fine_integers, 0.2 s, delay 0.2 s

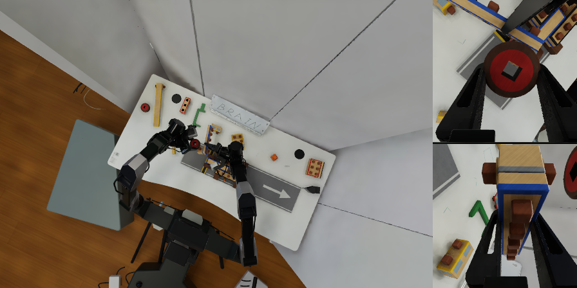R 429 91 146, 2 95 -31, 16 30 94, 31. L 403 150 207, 22 -58 -78, -69 -66 30, 51. Camera 330 -4 1430, 10 4 -99, 41 -91 0
42877,9073,14598,-2162,-24733,-17951,3132,40269,14993,20722,24101,-8896,5895,5139

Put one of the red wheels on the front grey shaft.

42873,9178,15020,-2063,-24697,-18079,0,39383,13274,20981,23970,-8611,5850,1001
